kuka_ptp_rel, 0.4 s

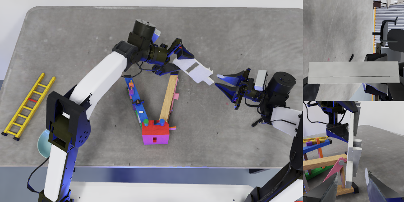R joints -11 106 47 45 -77 -8, 400 -209 156, 39 92 -9, 91 -40 -13, 31. L joints -29 130 116 -27 47 -53, 452 -89 188, 8 -89 -46, 0 -46 89, 72. Camera 13 15 839, 41 1 -91, 2 -100 0

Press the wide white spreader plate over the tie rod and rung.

R: PTP_REL {A1 0.00, A2 -0.12, A3 -0.07, A4 -0.08, A5 0.02, A6 -0.05}
R: GRIP(29.9)
L: PTP_REL {A1 -0.09, A2 -0.40, A3 -0.95, A4 0.91, A5 -0.36, A6 -0.34}
L: GRIP(31.2)
